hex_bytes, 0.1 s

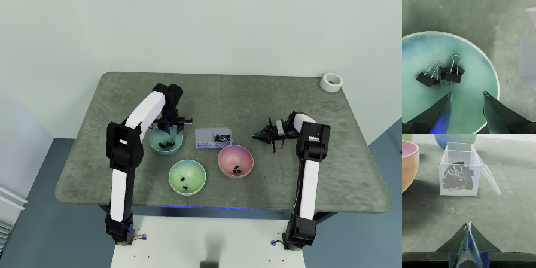R 257 895 600, -97 25 3, 2 -7 100, 0. L -109 822 569, 4 100 1, 100 -4 -4, 31. Camera 922, 1 83 56, 100 -1 0

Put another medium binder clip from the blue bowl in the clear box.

800800800800800800FFF7FF7C17FD7F67F5834B61
